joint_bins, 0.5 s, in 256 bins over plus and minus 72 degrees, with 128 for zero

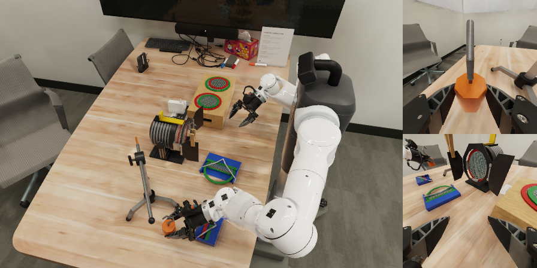R joints -120 -84 124 -125 -13 22 81, 283 -217 99, 54 62 -57, 73 -68 -6, 82. L joints 7 -12 44 -116 -90 -34 57, 419 415 98, 82 39 -43, 43 -90 0, 48. Camera 182 810 1042, 19 -67 -71, -96 -27 0

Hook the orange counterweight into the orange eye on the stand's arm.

128 128 128 128 128 128 128 255 123 102 120 119 123 138 150 79
